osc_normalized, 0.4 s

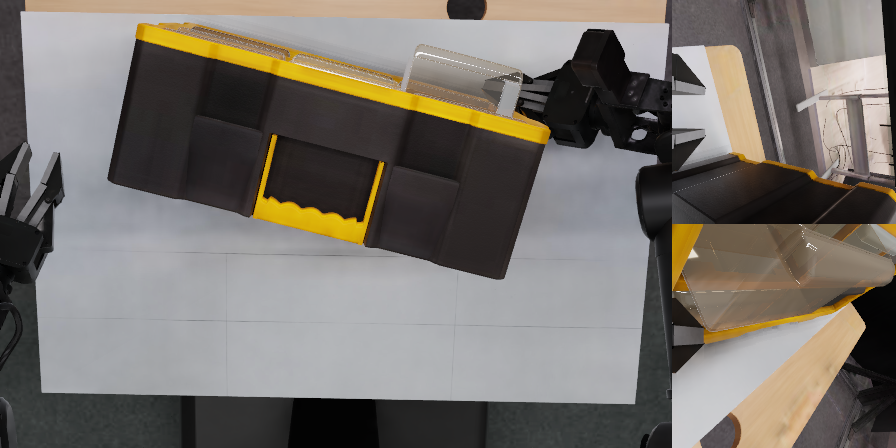R 437 -181 83, 8 80 -59, 82 -39 -42, 0. L 361 318 207, 78 -24 -58, -29 -96 0, 26. Camera 515 4 1173, -21 0 -98, 2 -100 0

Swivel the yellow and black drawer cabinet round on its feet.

[-0.314, -0.001, 0.005, 0.059, -0.123, -0.052, 1.00, 0.001, 0.006, 0.001, 0.008, -0.003, -0.001, 1.00]
